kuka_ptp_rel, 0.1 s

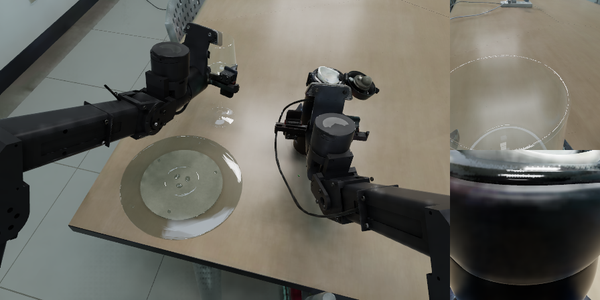R joints 20 119 69 41 19 2, 568 -165 126, 98 0 -20, 1 -100 1, 66. L joints -23 132 104 18 -2 1, 627 57 174, 92 -34 -20, -35 -94 -1, 72. Camera 67 -56 593, 61 11 -78, 17 -98 0

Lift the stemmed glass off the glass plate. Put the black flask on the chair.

R: PTP_REL {A1 0.05, A2 0.27, A3 -0.10, A4 0.33, A5 0.05, A6 0.01}
R: GRIP(49.2)
L: PTP_REL {A1 -0.07, A2 0.17, A3 -0.20, A4 0.43, A5 -0.07, A6 -0.01}
L: GRIP(54.0)
